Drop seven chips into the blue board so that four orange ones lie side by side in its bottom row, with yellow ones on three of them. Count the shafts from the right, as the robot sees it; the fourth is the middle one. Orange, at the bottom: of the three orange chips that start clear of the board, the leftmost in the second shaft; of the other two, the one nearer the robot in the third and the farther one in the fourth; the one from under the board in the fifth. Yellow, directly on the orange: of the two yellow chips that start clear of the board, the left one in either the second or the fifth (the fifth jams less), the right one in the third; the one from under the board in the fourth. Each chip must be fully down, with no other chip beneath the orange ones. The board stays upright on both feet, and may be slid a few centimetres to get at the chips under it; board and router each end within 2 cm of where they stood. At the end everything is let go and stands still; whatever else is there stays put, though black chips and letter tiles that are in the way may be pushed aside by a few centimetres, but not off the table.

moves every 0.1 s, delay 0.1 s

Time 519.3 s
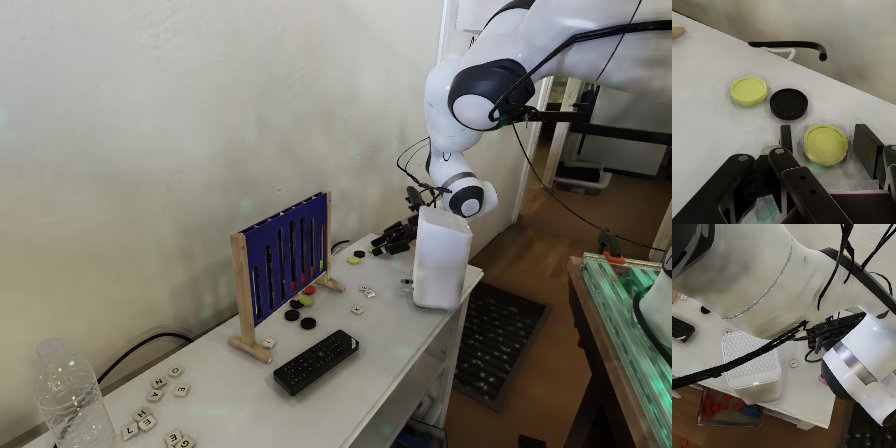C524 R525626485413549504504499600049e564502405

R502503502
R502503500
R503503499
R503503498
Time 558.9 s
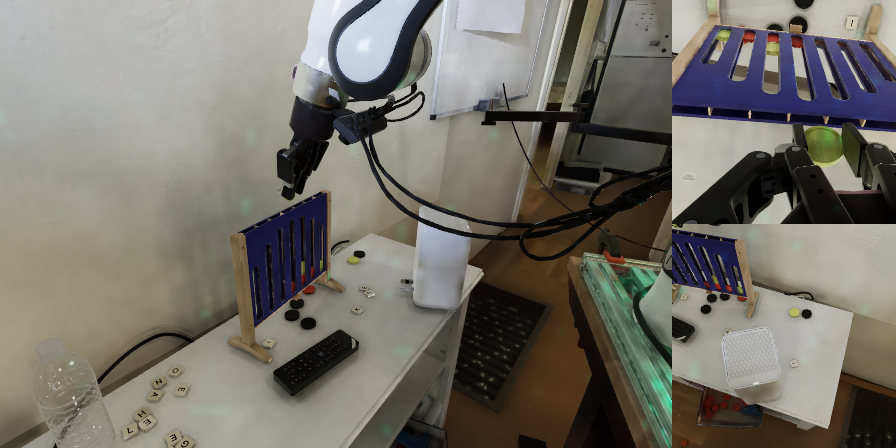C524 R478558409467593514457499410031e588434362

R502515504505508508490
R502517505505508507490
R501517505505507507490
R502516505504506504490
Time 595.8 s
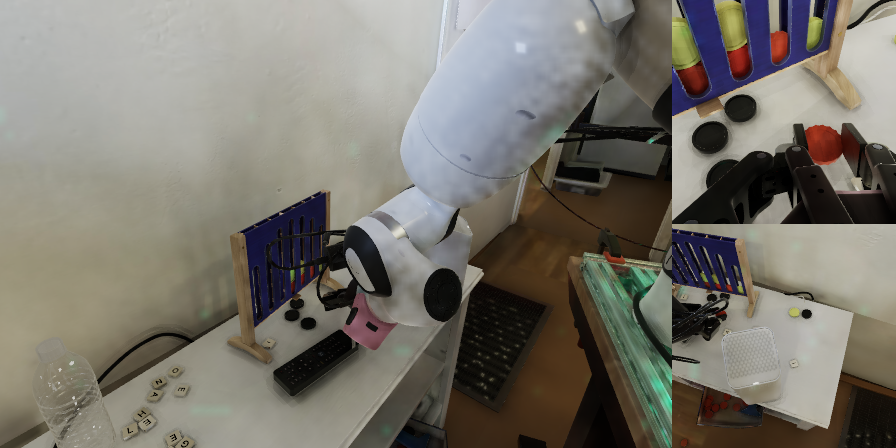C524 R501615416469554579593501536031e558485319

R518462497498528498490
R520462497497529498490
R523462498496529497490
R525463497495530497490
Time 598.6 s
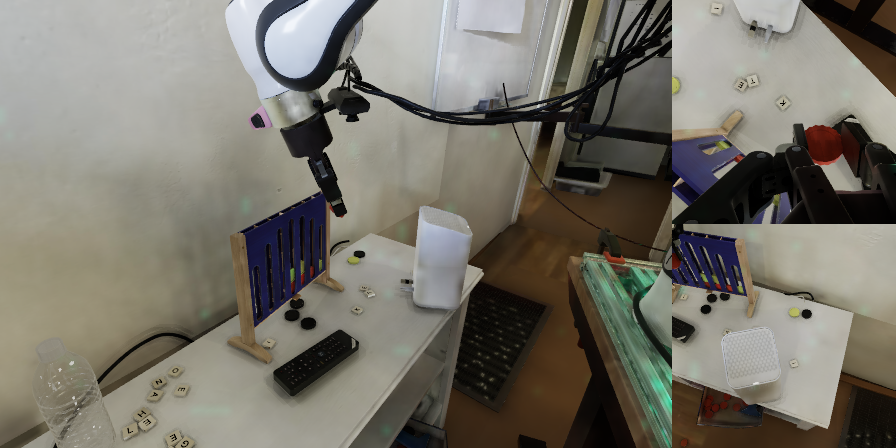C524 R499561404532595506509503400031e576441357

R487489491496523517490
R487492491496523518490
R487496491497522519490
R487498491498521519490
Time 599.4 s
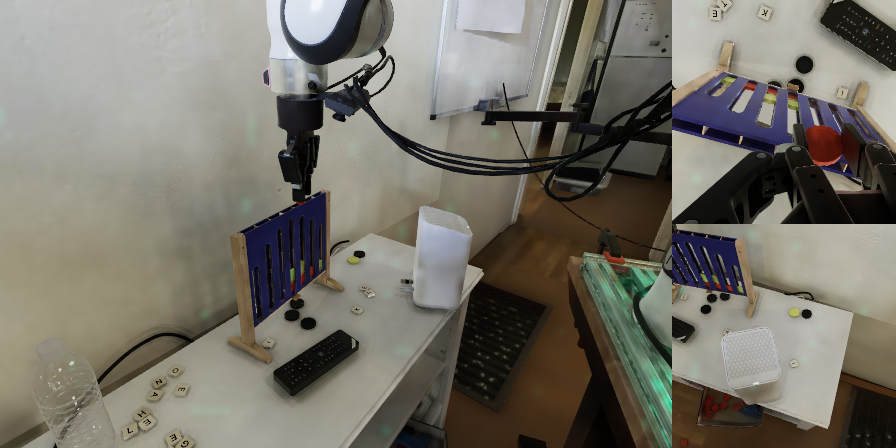C524 R481558405490599506470502405031e583436357

R498505490501512513490
R500506492501510512490
R500506495502509512490
R500506497502509512490
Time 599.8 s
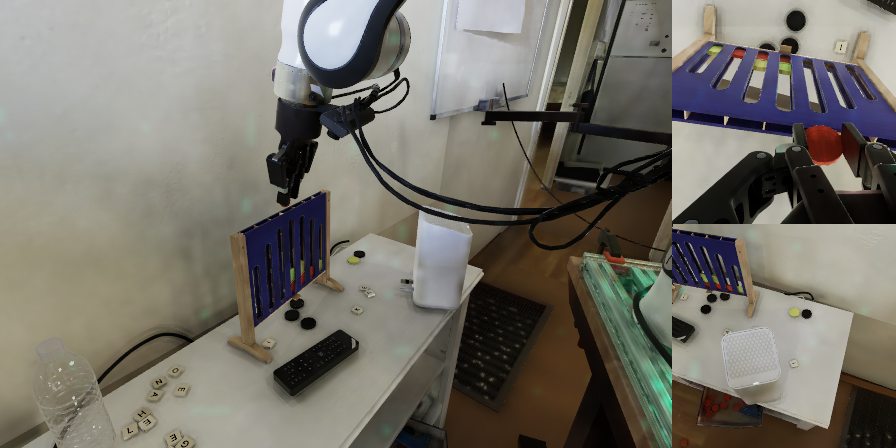C524 R476558404475596512461501408031e584436356

R505506497501507508490
R506506498501507508490
R504506499502507509490
R504507500503508510490
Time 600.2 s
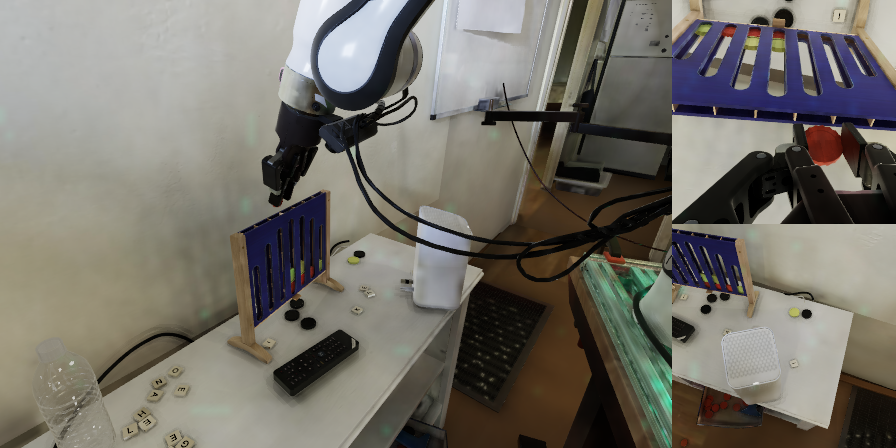C524 R473558403466593516457500410031e584436355

R505509500503507508490
R505511501503507507490
R505512503504506506490
R506511504503505504490
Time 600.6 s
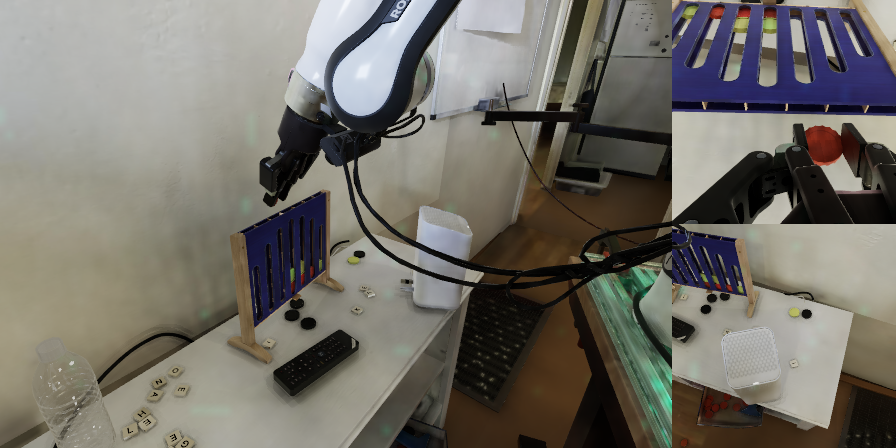C524 R471558402456587522453498412031e583436353

R508511505502504501490
R509509505500504499490
R510508506500503498490
R510507505500503498490
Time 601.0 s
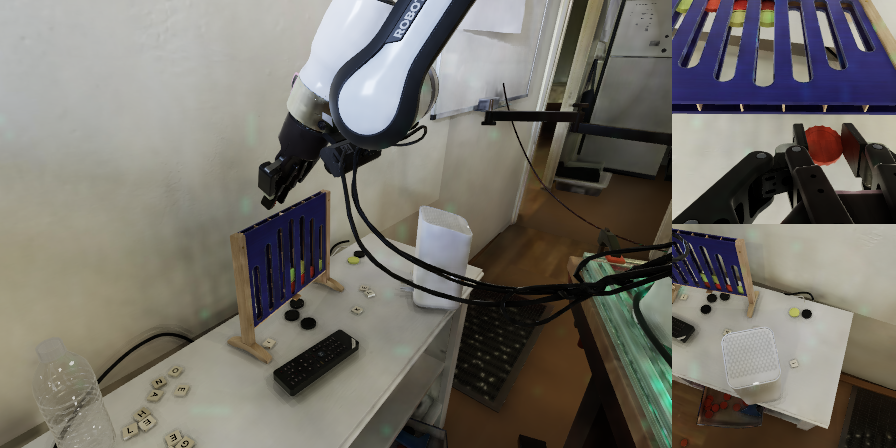C524 R471559403455586524451499413031e582437351

R510507505499503498490
R508507503
R506506501
R504504500
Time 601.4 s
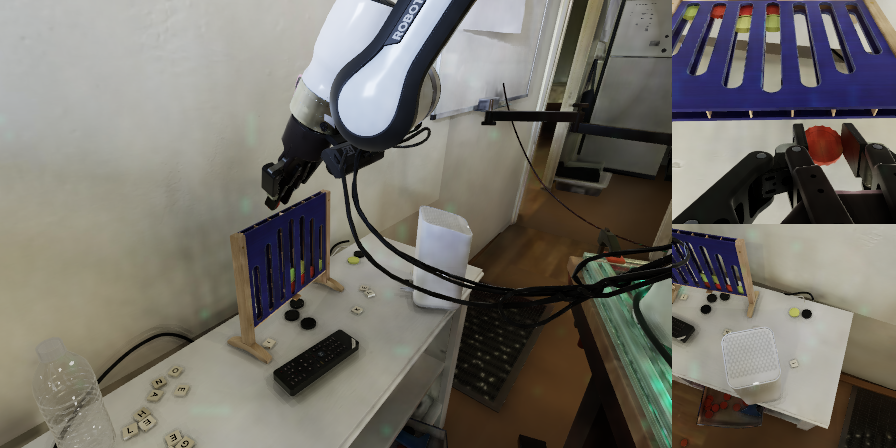C524 R473561404457587524449499414031e581437351

R502501500
hold
hold
hold
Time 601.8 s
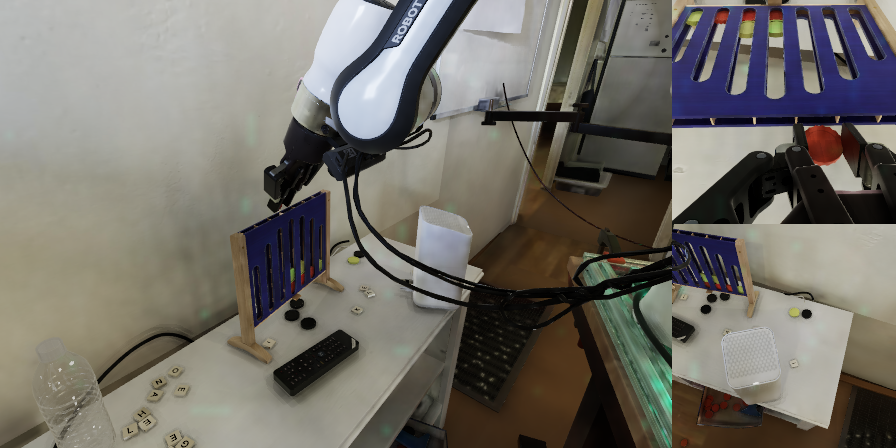C524 R473561404457587524449499414031e581438351

hold
R499498499
R499498499
R498501500500499500490
R498504500
R498504501500498501490
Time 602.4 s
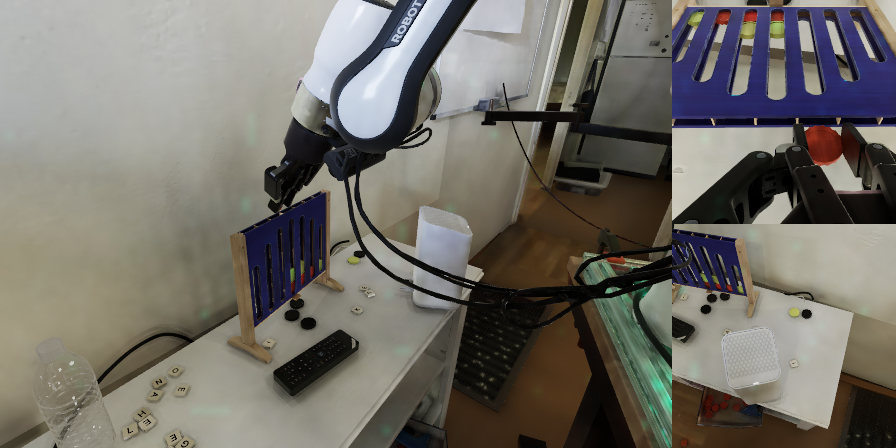C524 R474561404458587524450500414031e581438351

R498507501
R497508502
R496507503
R495506503
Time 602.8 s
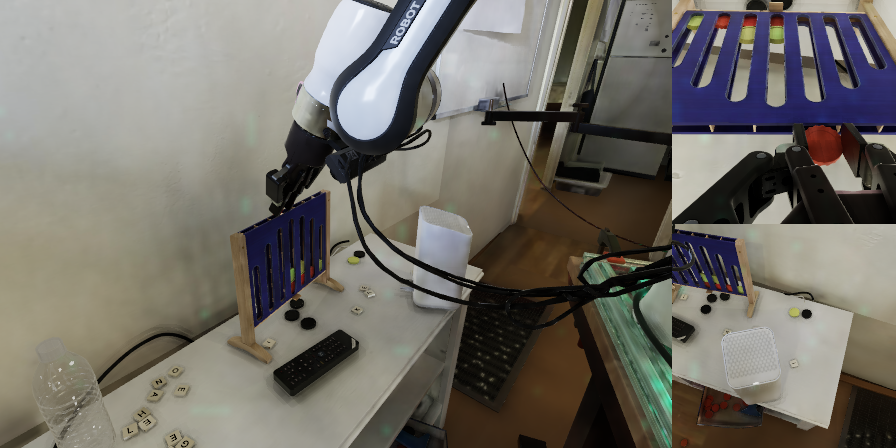C524 R474563403458588523451499413031e581438352

R495505503
R495504503
R495503503
R495503503
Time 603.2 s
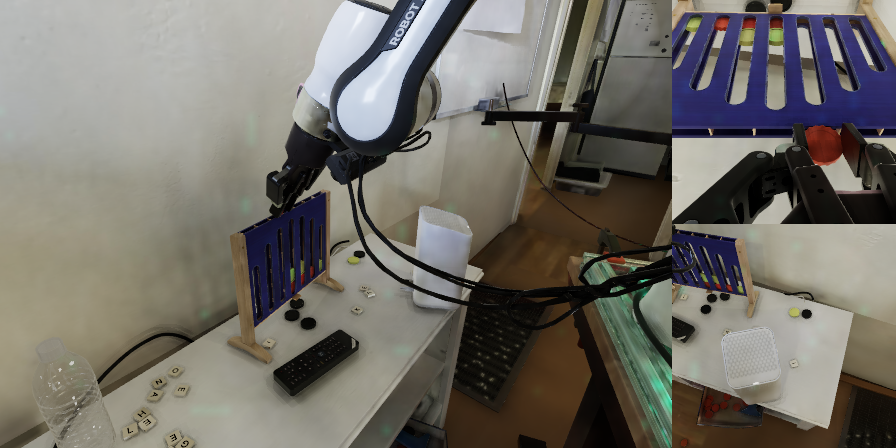C524 R474564403458588523451499413031e580438353

R495503503
R496504503
R497503503
R498503502
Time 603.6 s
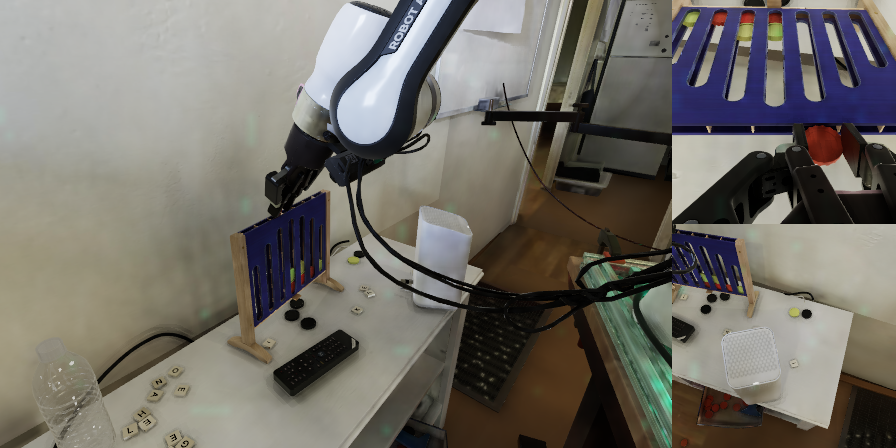C524 R473564404456587523451499413031e580439353

R499502501
hold
R499498499
R500498499
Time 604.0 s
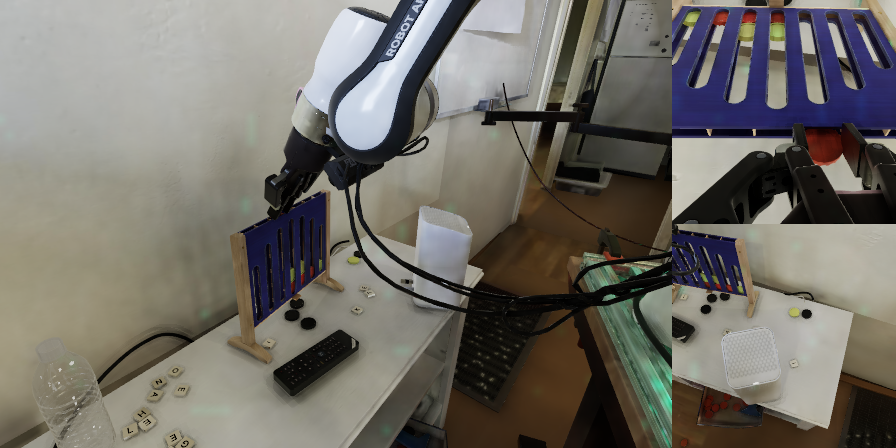C524 R473565404457587524451499413031e579439353

R500498499
hold
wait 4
R501499499500501500518
R501500499500501500518
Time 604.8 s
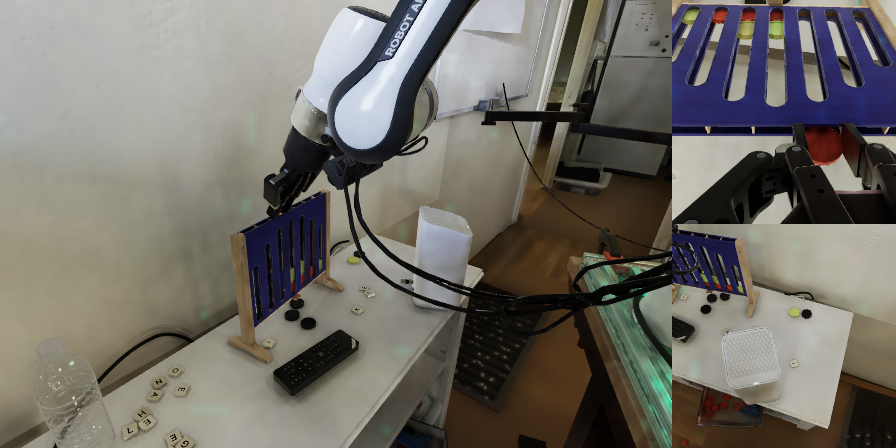C524 R472565404456587524451499413031e579439353

R501500499500501500518
R501500499500501500511
hold
hold
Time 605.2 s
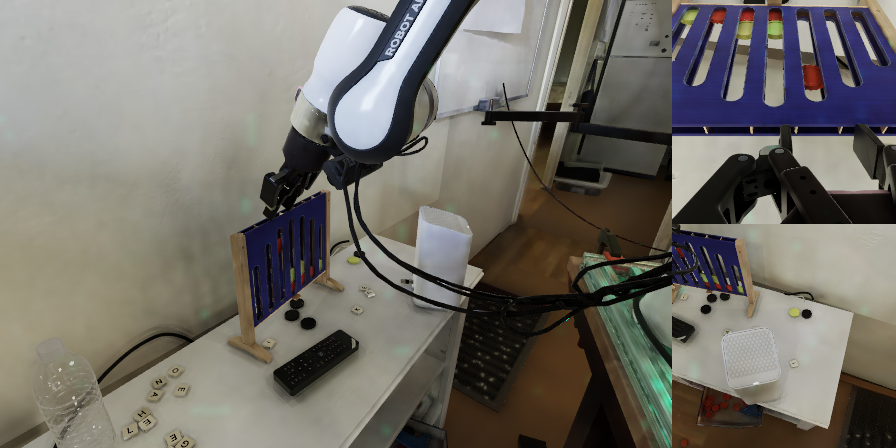C524 R472564404456587524451499413049e579439353

R502501500
R502501500
R502502500
R502502500
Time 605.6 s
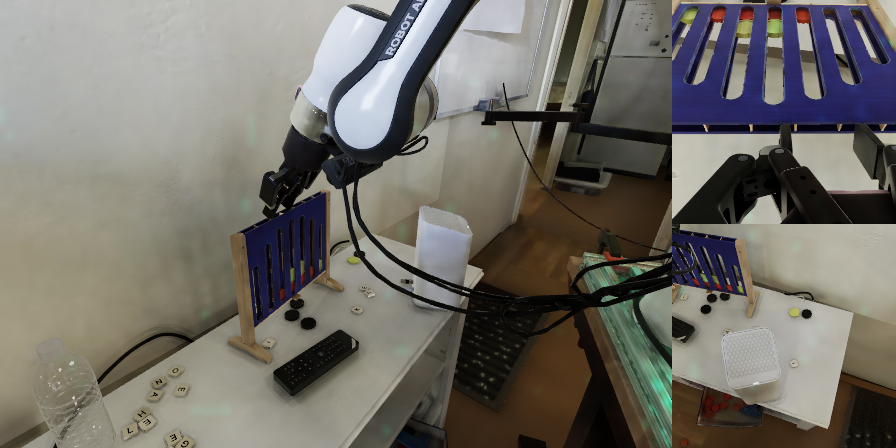C524 R472564404456587524450499413049e579439352

R502502500
hold
hold
hold
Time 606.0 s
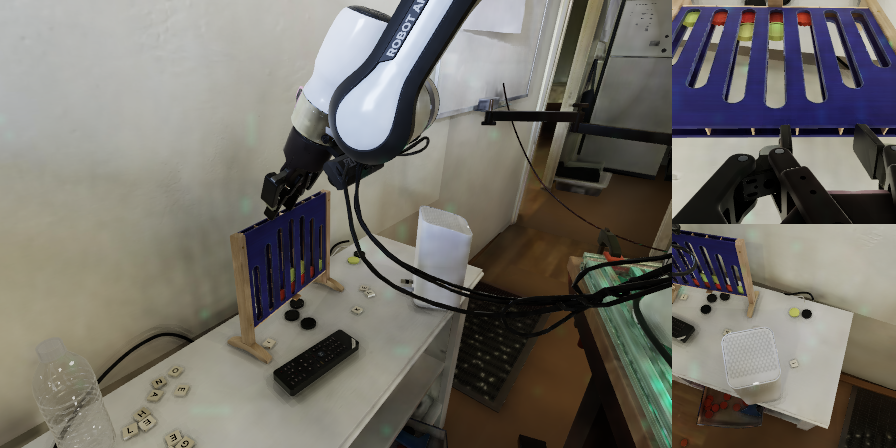C524 R473565404457587524450499413049e579439351

hold
R506497500499505498500
R512495500498510497500
R524493502497516496500
R532491503496520495500
R538493508495523495500
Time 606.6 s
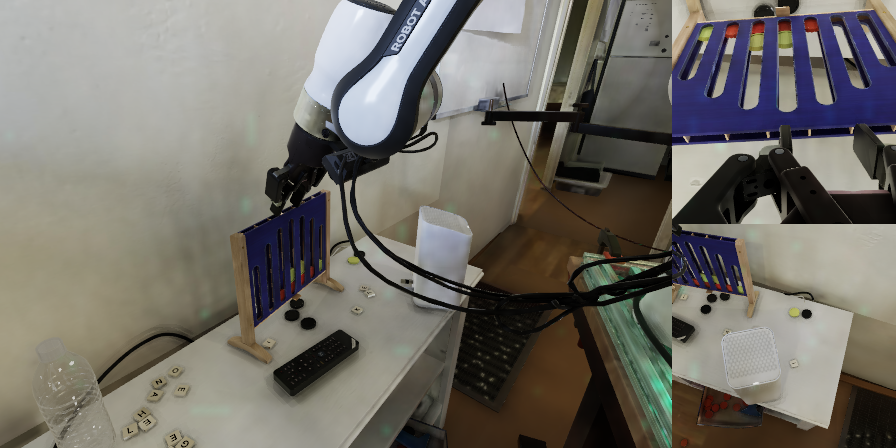C524 R478563406463589528439499421049e581438346

R541494512494524494500
R541497518494524494500
R540498522493524494500
R537500526493523495500
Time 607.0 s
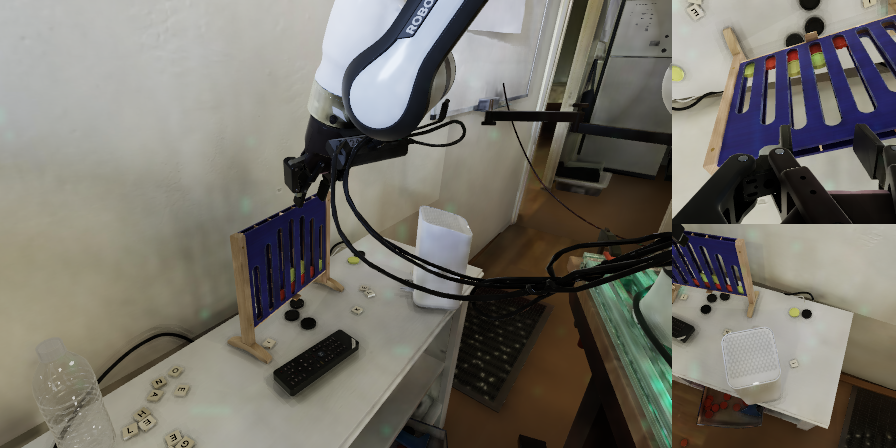C524 R490561411475592530420498439049e585436341

R535501528493523495500
R533501529492523495500
R531502529492524496500
R528501531491524496500
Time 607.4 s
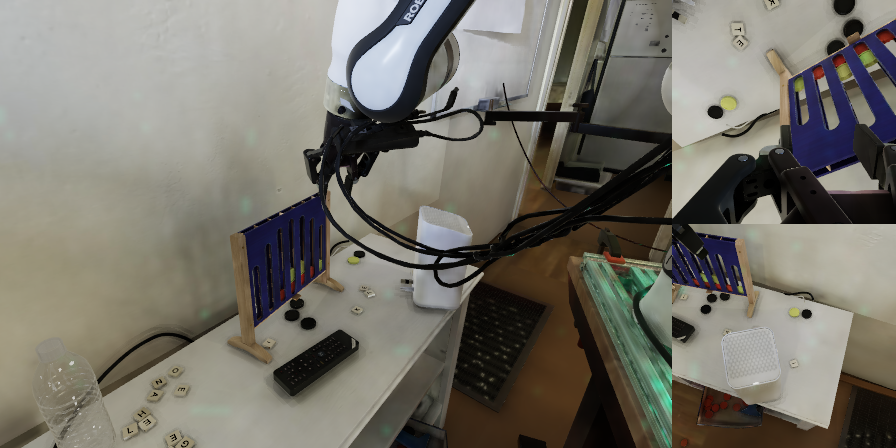C524 R502562421488596527407499464049e586435343

R525501533491524497500
R523500536490524498500
R522500537491524498500
R522500537491524499500
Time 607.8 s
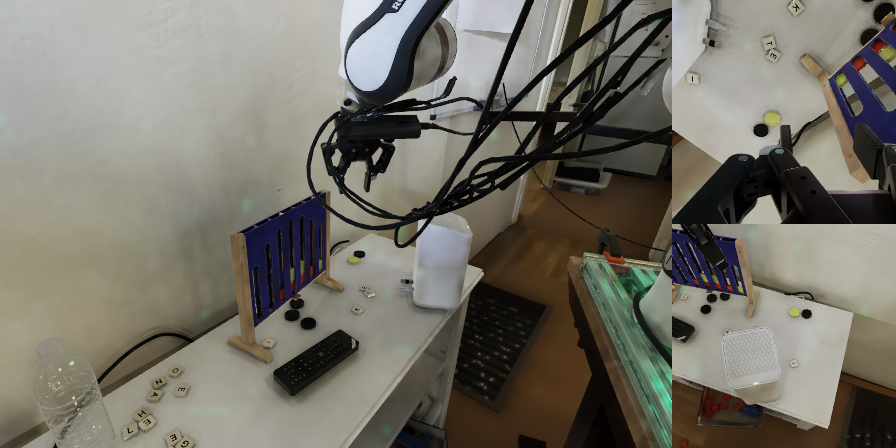C524 R511562431496598519401498488049e585436348

R521500537491524499500
R513501526494517499500
R511501523494516499500
R508501519494515499500
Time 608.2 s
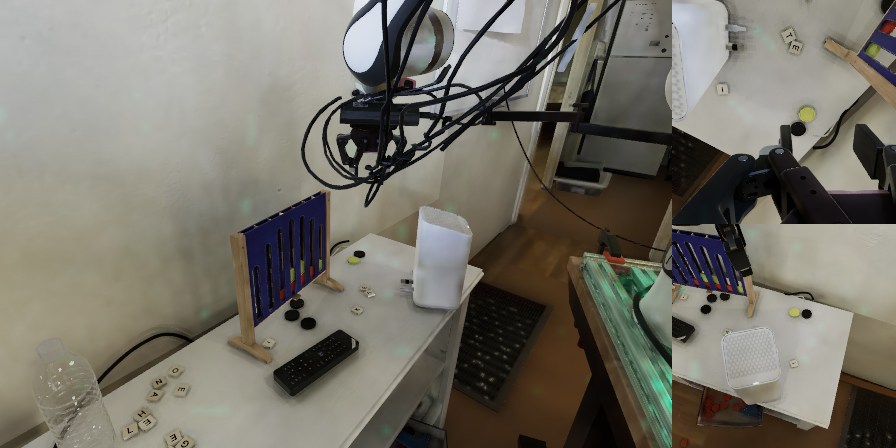C524 R518561440499599513400498508049e583436352

R508501519494514499500
R505501516496510499500
R504500515496511500500
R503500512496511500500
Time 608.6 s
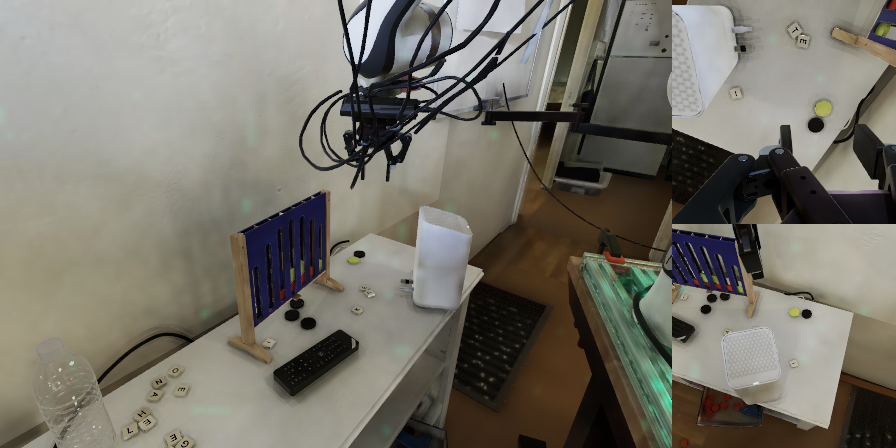C524 R521561444500600509402498519049e582437354

R503500511496511500500
R503500511496510500500
R502500510496509500500
R502500510497508500500
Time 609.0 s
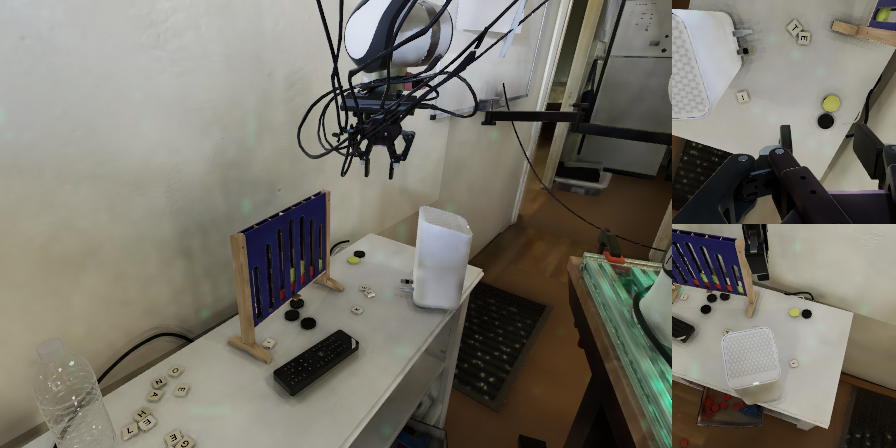C524 R523561447500600506404498529049e582437356

R501500509497508500500
R501500509497507500500
R500500507497505500500
R499500506498503499500
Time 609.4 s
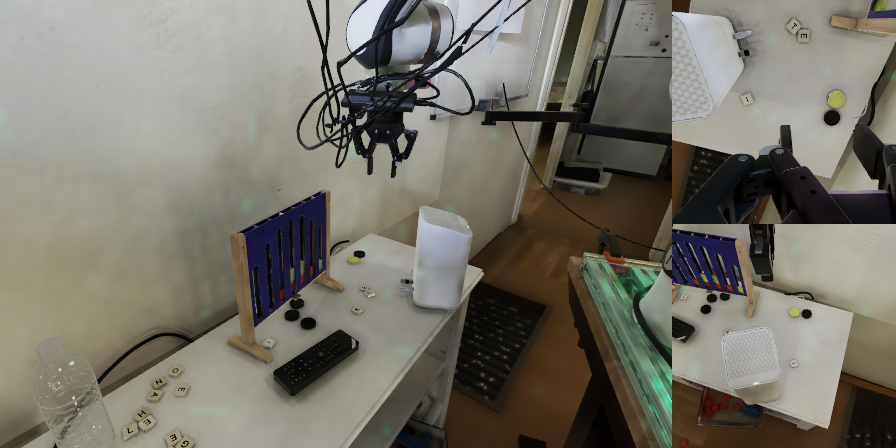C524 R525560448499600504406498535049e582437357

R497501504
R496501503
R496502503
R497502503
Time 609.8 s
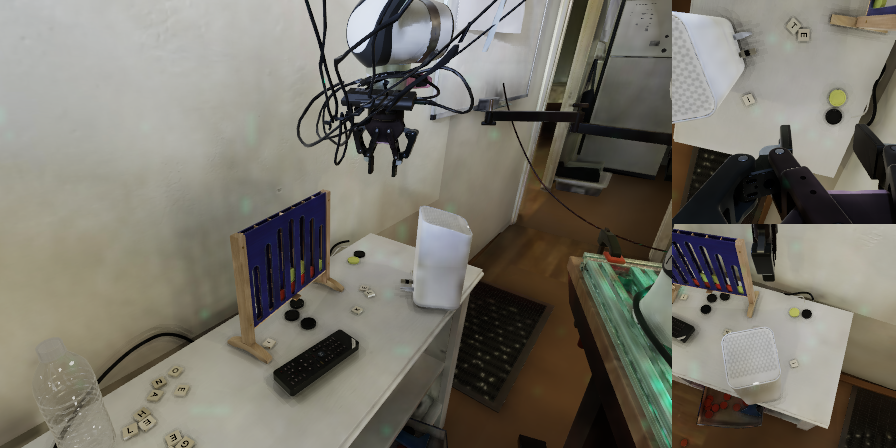C524 R525560449500600503407499536049e581438358

R497502503
R498501503
R499500502
hold
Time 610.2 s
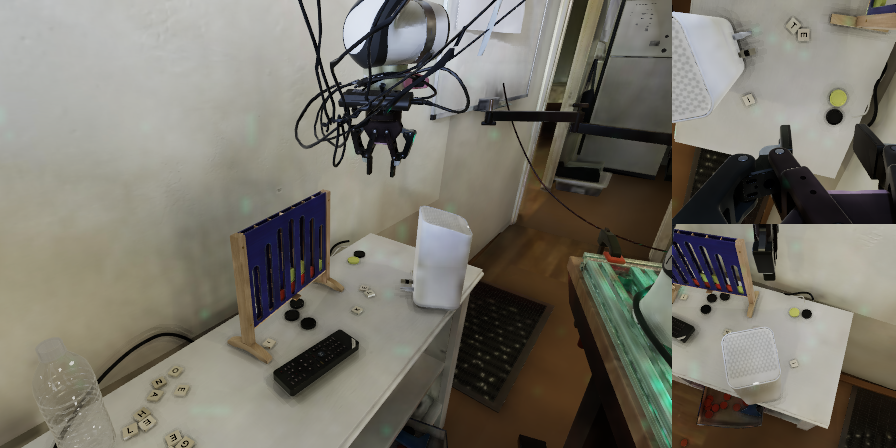C524 R524560449501600503407500536049e580438358

hold
hold
hold
Re493505490
Re484512481
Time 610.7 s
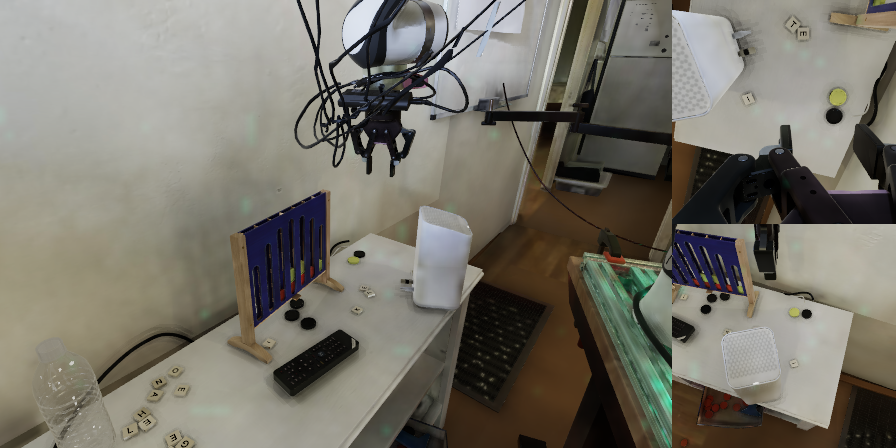C524 R524561449500600502407499537049e579439357

Re475520472
R501499502502498499500e469527466
R501500503503498498500e467532464
R501501504503498498500e466536465
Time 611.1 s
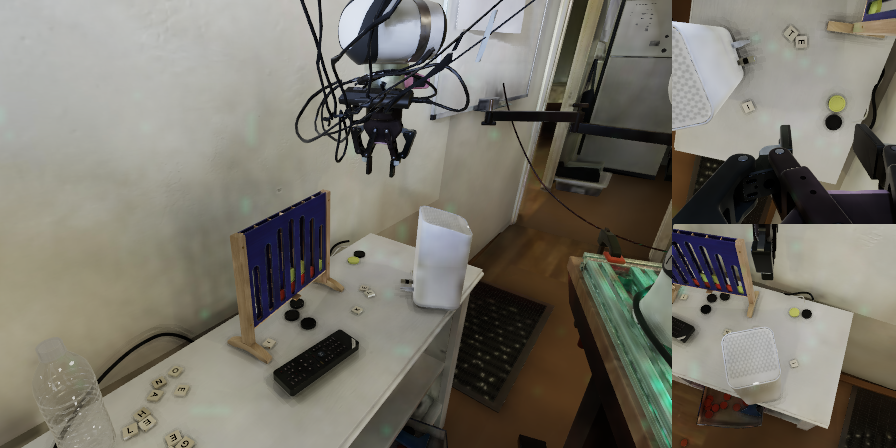C524 R524560448499600501407499537049e573444351

R502501504502499498500e467538467
R502501504e470539471
R502500503e473540474
R502499502e476540477
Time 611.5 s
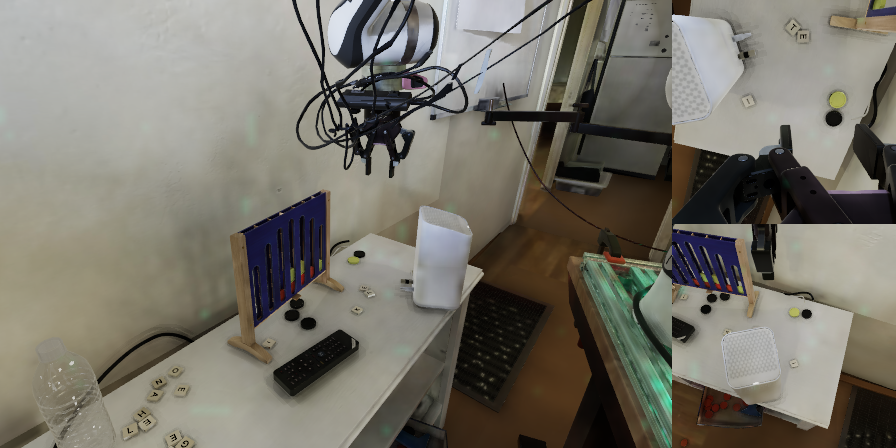C524 R524561449501600503407500536049e565455342

Re478540479
Re480541480
Re482542482
Re483544484
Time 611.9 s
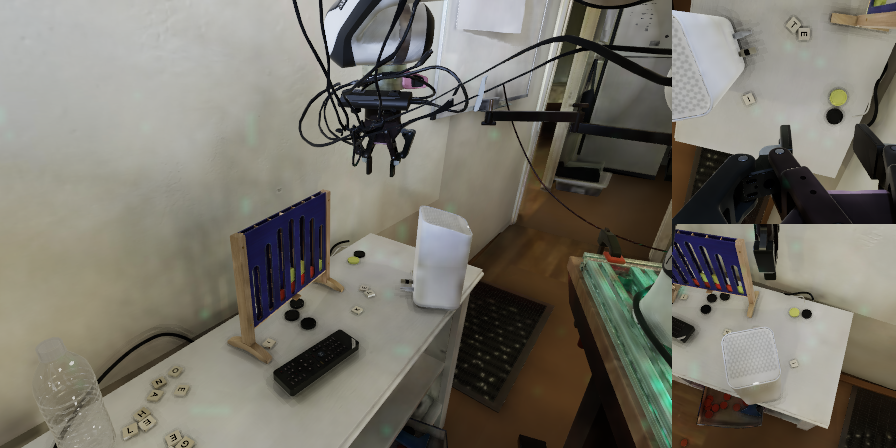C524 R524560449501600502407500536049e558467336

Re484544486
hold
hold
hold
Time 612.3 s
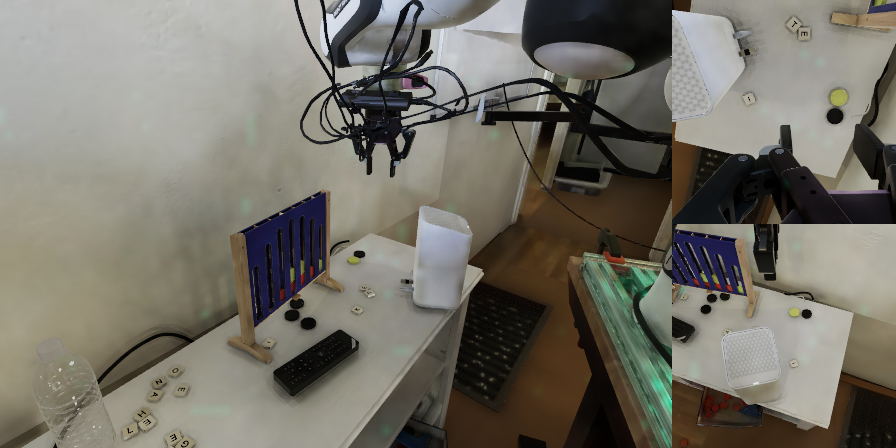C524 R524561450502600504407501536049e555477333

R498499497
R498498497498500503500
R498498497
R499499498
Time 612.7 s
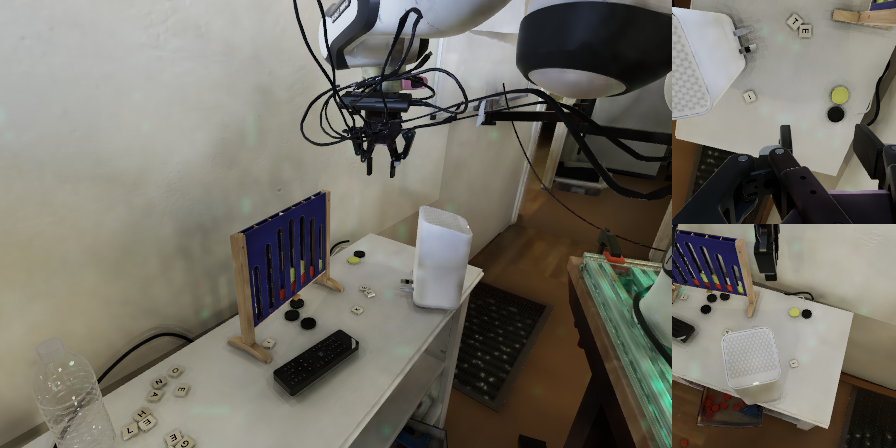C524 R524561450501600503407500536049e554479332

R500500498
R500501498
R500501498
R500500498
R500500498
hold
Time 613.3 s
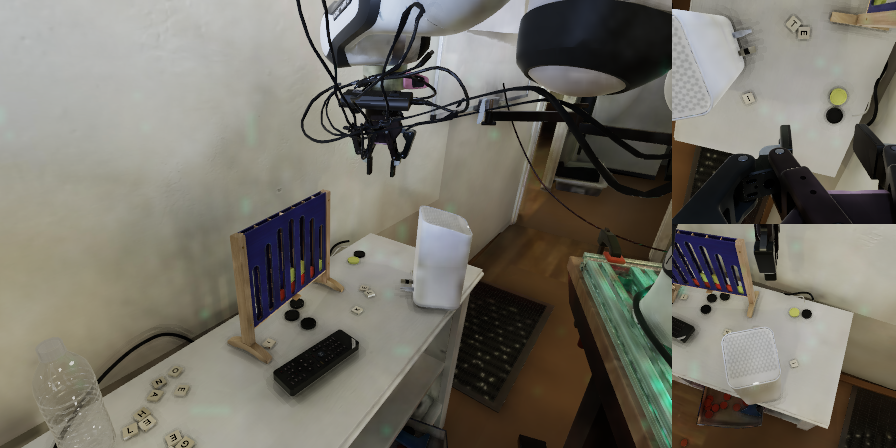C524 R524560450501600503407499536049e554479332

hold
hold
hold
R500502501
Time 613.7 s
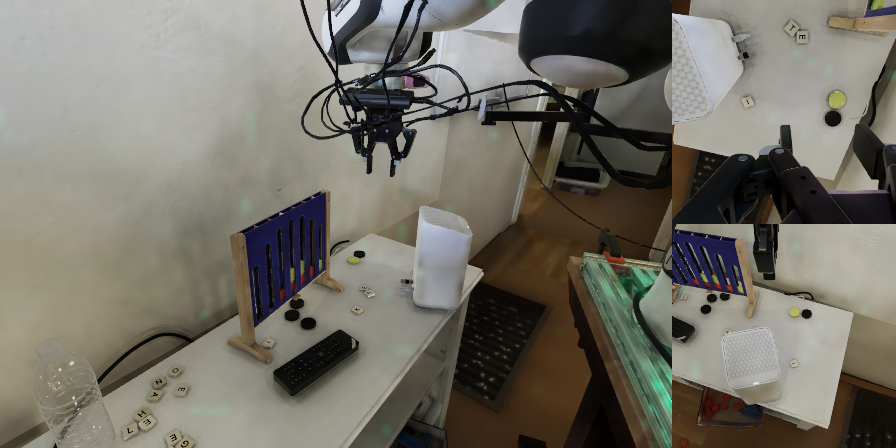C524 R524560449499600502407499536049e554478333

R501502501
R501501502
R501500502
R501500503
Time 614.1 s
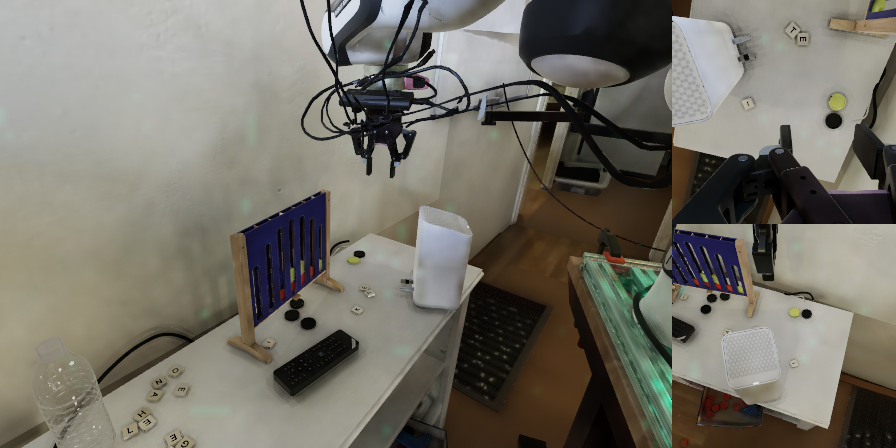C524 R524561449499600501407499536049e554478333

R501500503
R501500502
hold
hold
hold
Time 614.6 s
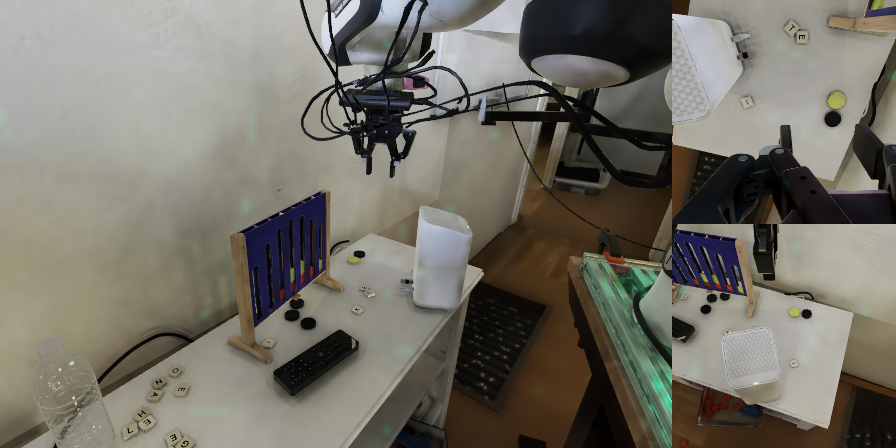C524 R524561449499600502407499536049e554478333

R497506494499506500500
R493511487497512501500
R487520478495517502500
R481527471494520504500
R479526470494518504500
